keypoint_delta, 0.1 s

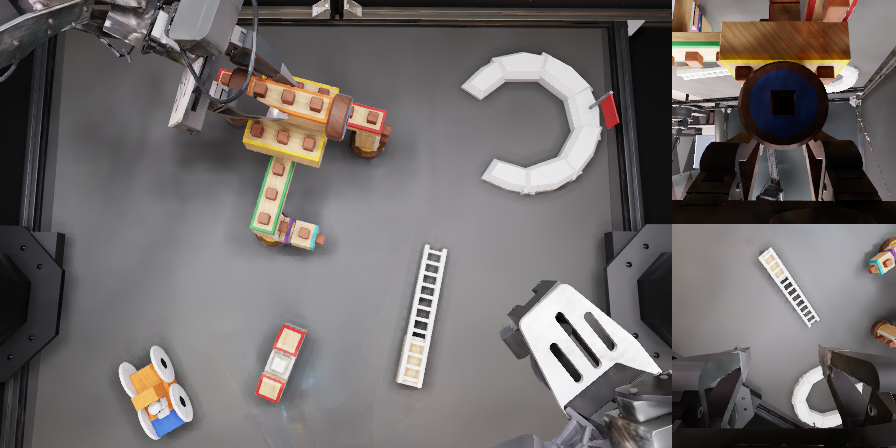R 171 435 -49, -14 99 5, -63 -12 77, 55. L -56 531 218, 83 51 -23, 27 0 96, 31. Camera 712, 0 99 14, 100 0 0

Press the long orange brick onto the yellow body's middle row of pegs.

R500500500503500497497499504 L498503502492502471508502530
